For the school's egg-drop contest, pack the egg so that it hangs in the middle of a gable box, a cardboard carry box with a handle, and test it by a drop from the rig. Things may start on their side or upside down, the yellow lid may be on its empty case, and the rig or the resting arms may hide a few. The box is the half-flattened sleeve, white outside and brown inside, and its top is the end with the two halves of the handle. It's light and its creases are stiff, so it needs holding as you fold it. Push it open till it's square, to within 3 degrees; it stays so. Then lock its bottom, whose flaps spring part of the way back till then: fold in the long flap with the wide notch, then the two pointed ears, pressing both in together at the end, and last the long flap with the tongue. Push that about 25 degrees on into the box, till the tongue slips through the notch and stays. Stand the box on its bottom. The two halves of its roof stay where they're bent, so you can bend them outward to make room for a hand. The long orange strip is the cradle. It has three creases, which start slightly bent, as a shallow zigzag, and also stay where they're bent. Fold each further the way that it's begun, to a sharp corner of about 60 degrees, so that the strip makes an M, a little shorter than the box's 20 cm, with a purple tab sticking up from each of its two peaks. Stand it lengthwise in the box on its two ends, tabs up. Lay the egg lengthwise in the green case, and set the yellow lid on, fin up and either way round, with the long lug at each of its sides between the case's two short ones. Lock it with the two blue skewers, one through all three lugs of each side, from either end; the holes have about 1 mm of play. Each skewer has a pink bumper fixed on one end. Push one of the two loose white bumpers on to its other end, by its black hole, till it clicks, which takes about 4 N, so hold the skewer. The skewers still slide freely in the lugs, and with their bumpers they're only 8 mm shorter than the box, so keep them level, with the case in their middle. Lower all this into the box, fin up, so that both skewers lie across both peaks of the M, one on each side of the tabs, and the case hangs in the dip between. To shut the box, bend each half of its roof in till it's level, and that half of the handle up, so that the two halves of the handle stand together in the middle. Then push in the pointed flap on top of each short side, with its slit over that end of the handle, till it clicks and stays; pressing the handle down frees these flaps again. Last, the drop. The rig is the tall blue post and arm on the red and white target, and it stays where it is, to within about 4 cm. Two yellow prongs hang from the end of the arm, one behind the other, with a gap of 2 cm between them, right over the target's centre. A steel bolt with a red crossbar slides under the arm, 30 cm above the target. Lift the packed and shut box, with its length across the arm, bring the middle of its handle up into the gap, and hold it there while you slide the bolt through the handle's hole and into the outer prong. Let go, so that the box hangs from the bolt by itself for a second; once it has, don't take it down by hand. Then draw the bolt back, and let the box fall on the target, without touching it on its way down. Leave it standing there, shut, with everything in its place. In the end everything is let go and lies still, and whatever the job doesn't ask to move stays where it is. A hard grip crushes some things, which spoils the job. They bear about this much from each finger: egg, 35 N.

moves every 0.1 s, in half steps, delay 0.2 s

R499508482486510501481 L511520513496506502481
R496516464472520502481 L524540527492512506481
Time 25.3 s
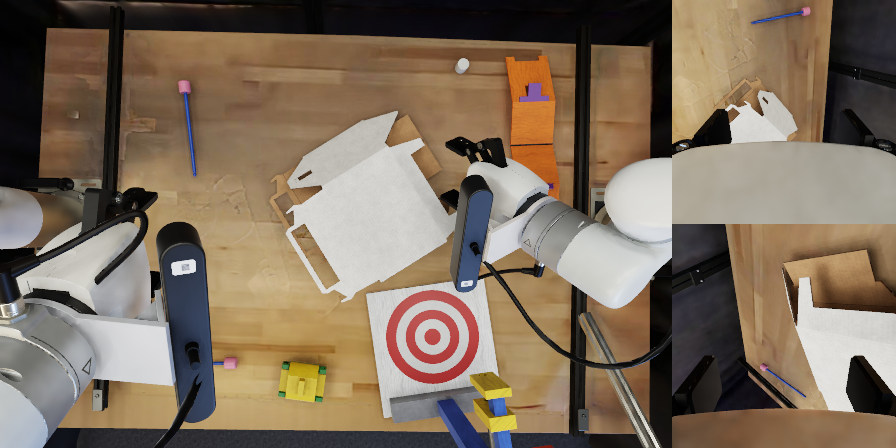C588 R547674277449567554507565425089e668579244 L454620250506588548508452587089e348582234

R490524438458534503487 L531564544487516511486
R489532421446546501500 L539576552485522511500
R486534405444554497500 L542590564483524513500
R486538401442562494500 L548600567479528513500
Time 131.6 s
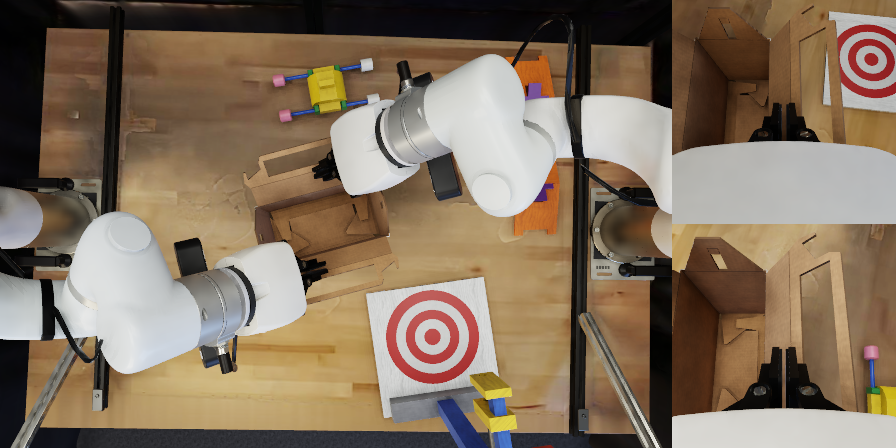C588 R498666273440579486476499597002e628576254 L497666236560579515525500403004e368574250

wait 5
R505482486 L495480516
R510462469 L490460533
R516432471 L484426533496496496500
R523416479 L474406528492494496500
R536436504506494500500 L474418530470478496500
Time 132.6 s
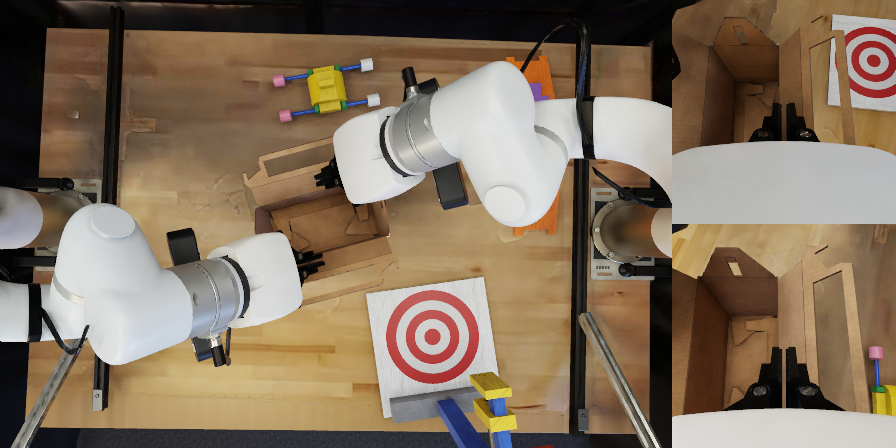C588 R500661268441579485476500597002e632575253 L495660240559579515525500403004e363575252

R549468521512486497500 L474442536448460495500
R573512542518480493500 L473464546438448498500
R587540553523474491500 L471474548430444500500
R602558562523472487500 L471480550428442504500
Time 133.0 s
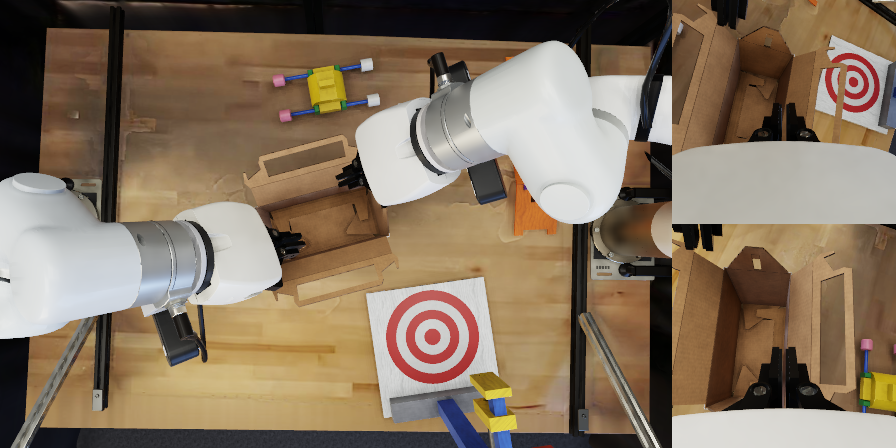C588 R509651269444582485467494594002e643574249 L489646247558581504545472415004e349578256

R608560564523468485500 L471480550428440508500
R610562565523468485500 L473478550431442514500
R608562564521466485500 L473476550429444516500
R610562563519466483500 L475472552431442518500
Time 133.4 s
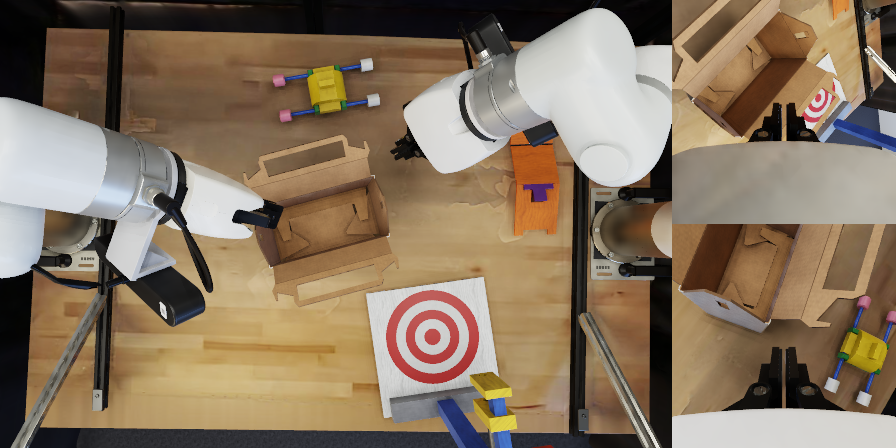C588 R530663281456589489443481580002e651575247 L483642256555582484576443470004e342581260

R610560563517466483500 L473474554431442524500
R608560562515466483500 L475474552432444528500
R608562562515466483500 L475476556434444532500
R608562562513464483500 L475476556434446536500
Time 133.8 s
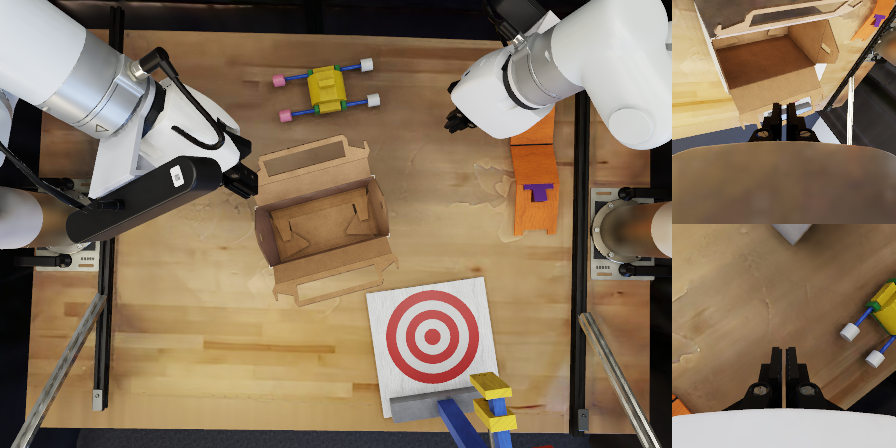C588 R553676295470595493419479555002e656575246 L476638265552577464585460536004e340582261

R610562559511464481500 L473476556434448538500
R608560560509464481500 L473476558436450542500
R606560558507466482500 L475476558437452546500
R591552549505472484500 L475476556441454548500
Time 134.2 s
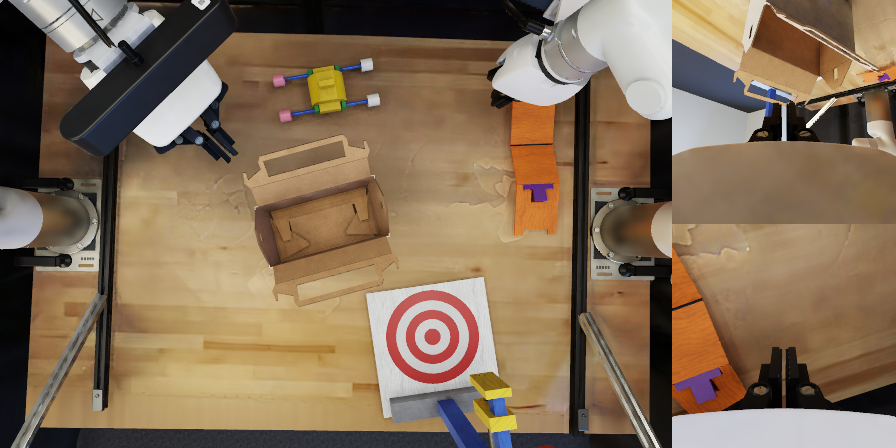C588 R576688308485599497404486525002e656575247 L470633274547569445565515575004e345579260

R574544538503476486500 L475478556443458550500
R558534533503480490500 L481482547453468543500
R550528525502486492500 L485488543464474536500
R529516512500494494500 L486490533470480530500
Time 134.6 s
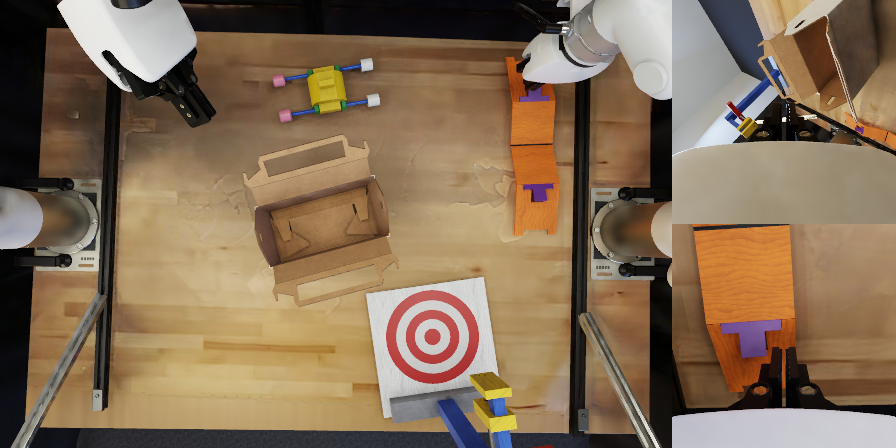C588 R594698318497600500400497501002e652575250 L464629284543557430524568570004e356576261

R508506504 L488492529474482526500
L493496518487490515500
L499498510
hold
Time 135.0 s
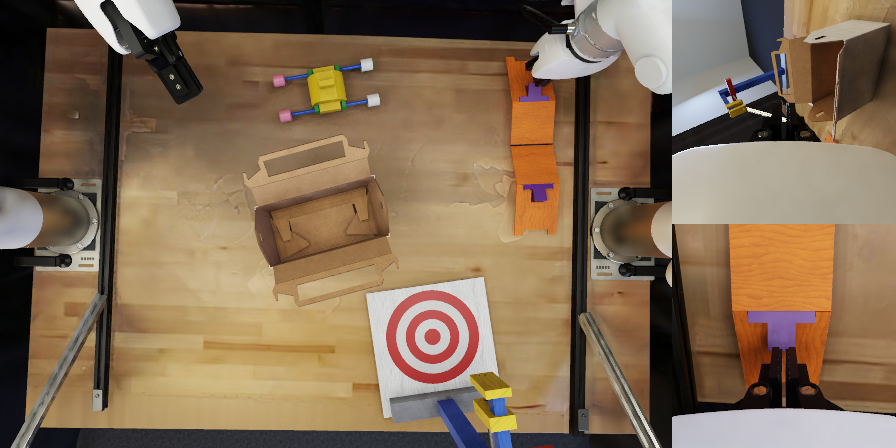C588 R599701321500600500400500497002e650574252 L461627289542550424498584554004e364575263

hold
hold
R500500500500500500540
R500500500500500500540
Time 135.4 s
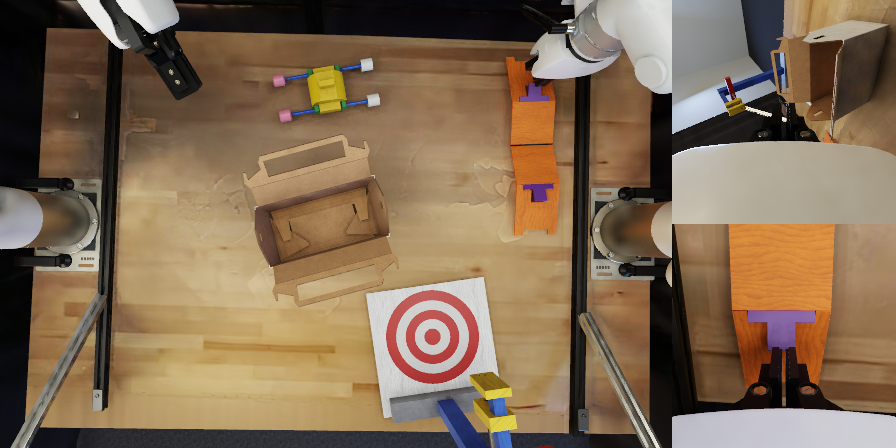C588 R599701321500600500400500497002e650574252 L461627290542550424497584554004e364575263

R500500500500500500540
R500500500500500500540
R500500500500500500540
R500500500500500500531
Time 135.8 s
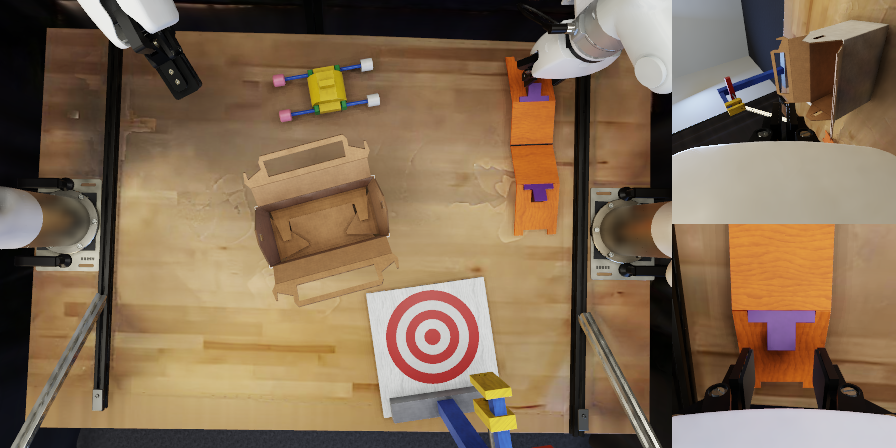C588 R599701321500600500400500497051e650574252 L461626290542550424497584554004e364575263

R500500500500500500516
R500500500500500500506
hold
hold
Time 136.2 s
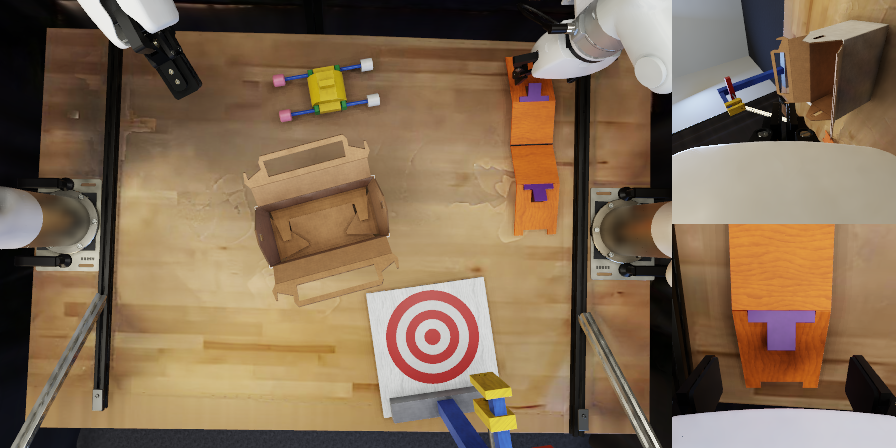C588 R599701321500600500400500497088e650575252 L461626290542550424497584554004e364575263

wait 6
R502500500501500516500
R506500500500500532500
R514522495498502530500
R510544495497502524500
R509560491495502510500
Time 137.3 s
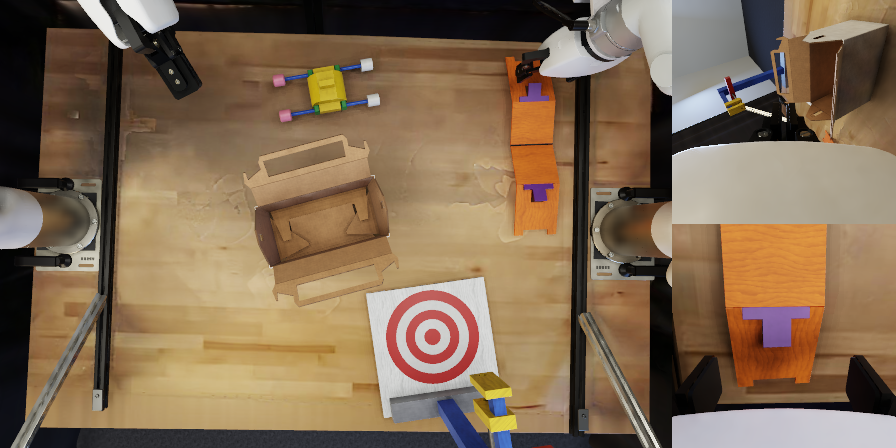C588 R598701322485599501401485495088e653575251 L461626290542550424497584554004e364575263

R508566494
R498548496499500482500
R494528496500500466500
R492514500502498470500
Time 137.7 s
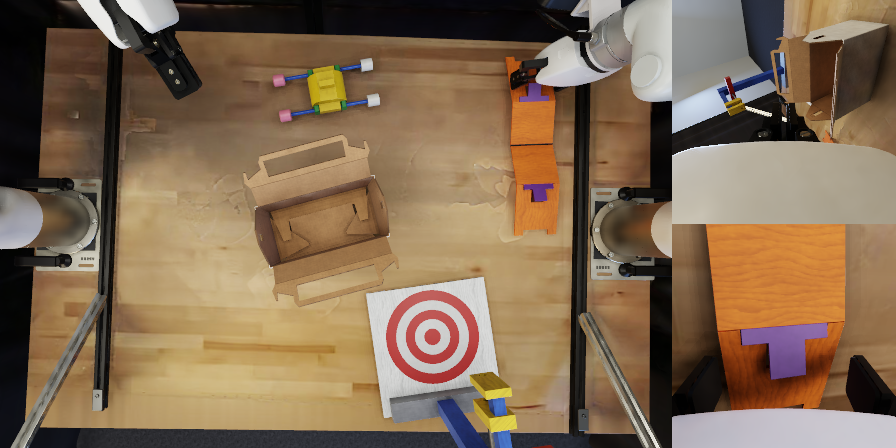C588 R599712321479598499402479497088e647575258 L461626290542550424497584554004e364575263

R500512502503498476500
R502506502501500488500
hold
hold
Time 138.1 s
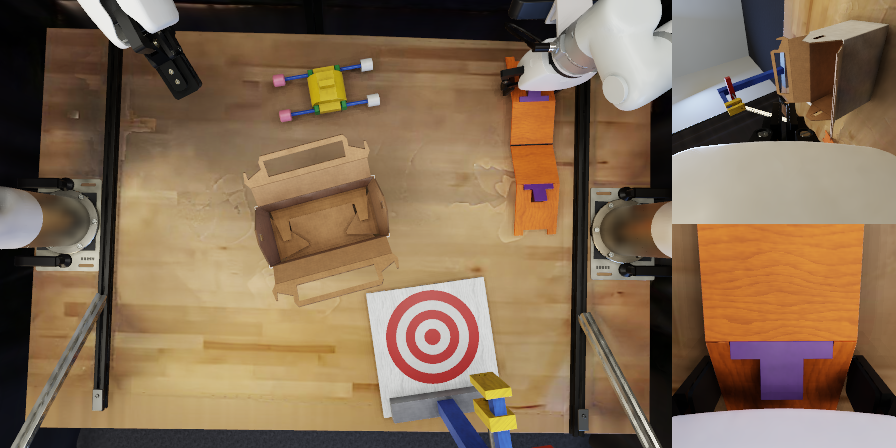C588 R599716321499600500400499497088e638575261 L461626290542550424497584554004e364575263

hold
R500500500500500500460
R500500500500500500460
R500500500500500500460
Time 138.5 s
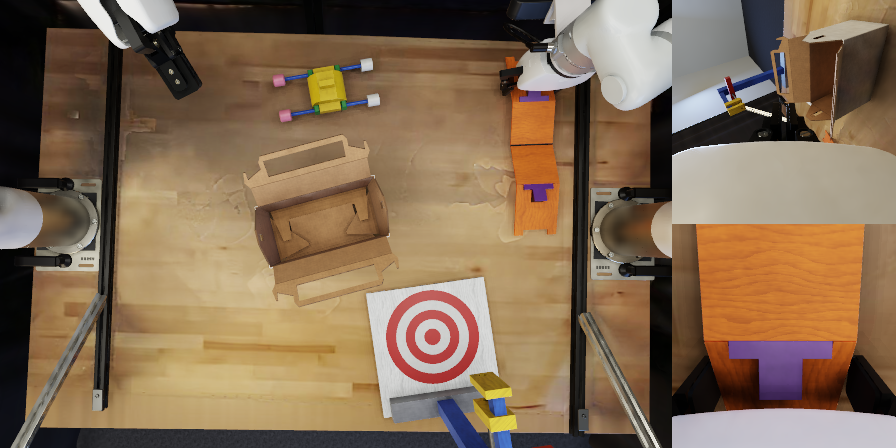C588 R599716321500600500400500497085e638575261 L461626290542550424497584554004e364575263

R500500500500500500460
R500500500500500500460
hold
R500478500
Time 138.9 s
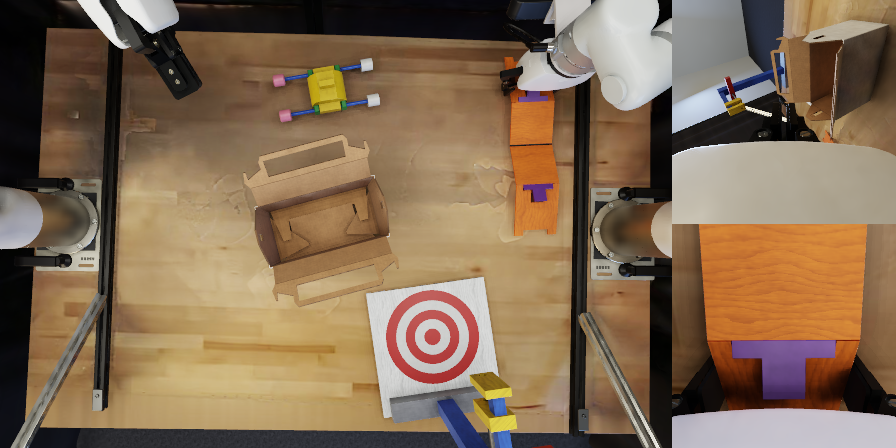C588 R599716321500600500400500497081e639575261 L461626290542550424497584554004e364575263

R500456500
R494434506
R494422504
R492436506
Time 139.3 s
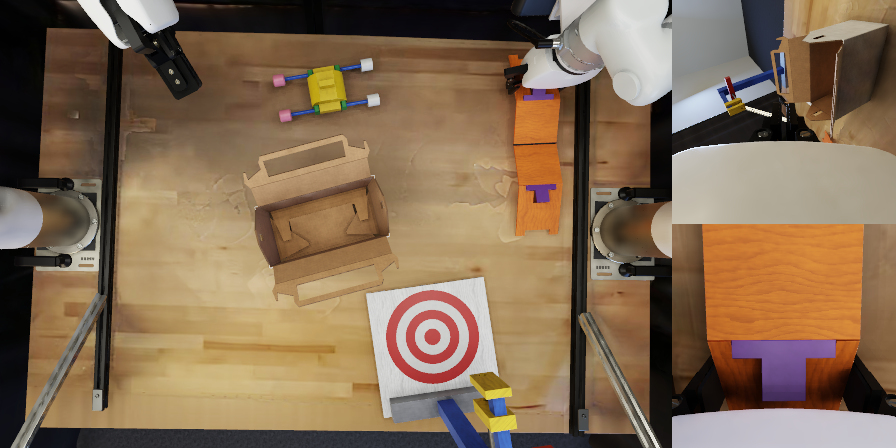C588 R600710320501600499400501497081e644575258 L461626290542550424497584554004e364575263

R492454506
R498478502
R496492504
R500500500
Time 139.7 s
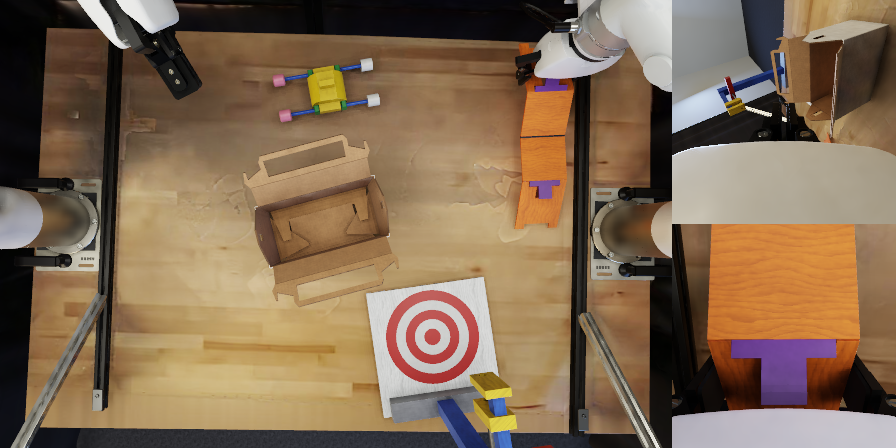C588 R599699321500600500400500497081e654575252 L461626290542550424497584554004e364575263

hold
R498476498
R494450498
R484416507
